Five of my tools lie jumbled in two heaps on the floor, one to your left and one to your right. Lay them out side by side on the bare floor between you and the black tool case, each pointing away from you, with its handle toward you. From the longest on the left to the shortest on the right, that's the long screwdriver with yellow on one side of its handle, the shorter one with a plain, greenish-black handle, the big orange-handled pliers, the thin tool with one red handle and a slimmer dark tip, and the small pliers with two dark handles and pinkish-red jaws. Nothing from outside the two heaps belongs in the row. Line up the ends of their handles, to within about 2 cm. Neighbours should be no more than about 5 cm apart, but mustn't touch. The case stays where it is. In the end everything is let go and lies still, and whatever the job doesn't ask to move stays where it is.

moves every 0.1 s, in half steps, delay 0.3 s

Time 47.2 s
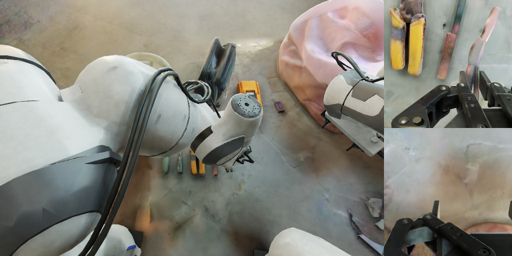C562 R606671331499600500442500582087e560548237 L528701323499600501598501521020e461553273

L509534507
L507522507
L507514507
L507510507
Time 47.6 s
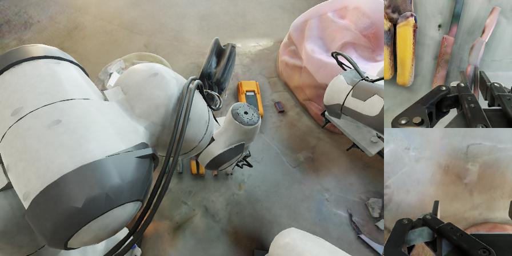C562 R606671331499600500442500582087e560548237 L528709323499600501598501520020e468557276

L505508507
L503508506
L501506504
L502504502
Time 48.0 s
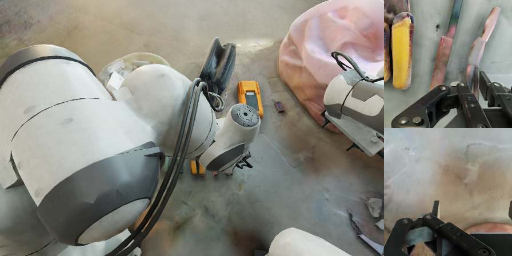C562 R606671331499600500442500582087e560548237 L529710324500600501598500520020e469557277

hold
hold
hold
hold
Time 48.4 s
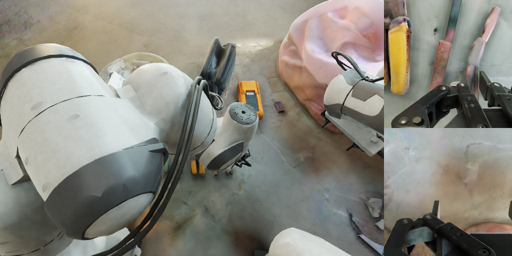C562 R606671331499600500442500582087e560548237 L529711325500600500598500519020e470558278

hold
hold
L498498498500500500514
L498498498500500500512
L498498498500500500512
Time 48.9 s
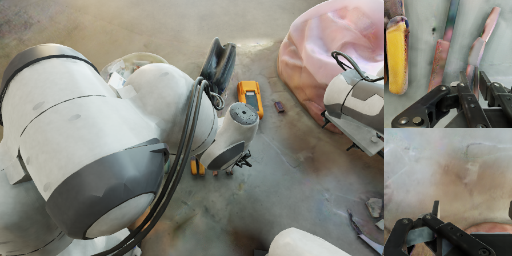C562 R606671331499600500442500582087e560548237 L530711325500600500598500519020e470558278

L498498498500500500512
L498492498
L498486498
L498462498
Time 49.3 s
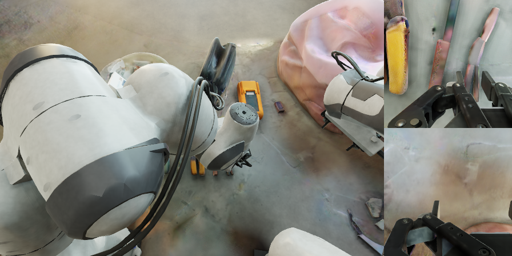C562 R606671331499600500442500582087e560548237 L530711325500600500598500519031e470558278

L498440498
L494404499
L486374498
L467350507501500504540
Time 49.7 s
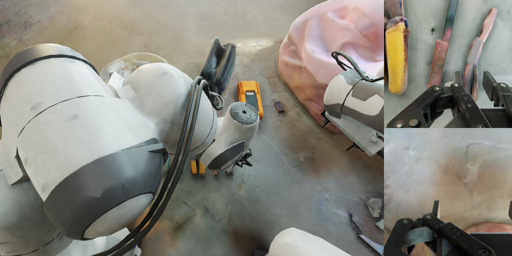C562 R606671331499600500442500582087e560548237 L530710325501600500598499519032e469557278

L447336512501498504540
L424346519501496504540
L409362525501496504540
L410396521503496506534
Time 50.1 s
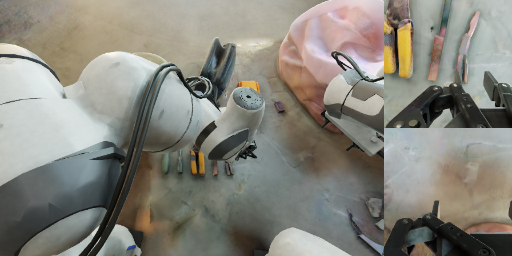C562 R606671331499600500442500582087e560548237 L531695326502600499599498517039e459553273

L415426514503500506525
L434456503501502506515
L451476497501502504507
L465490495
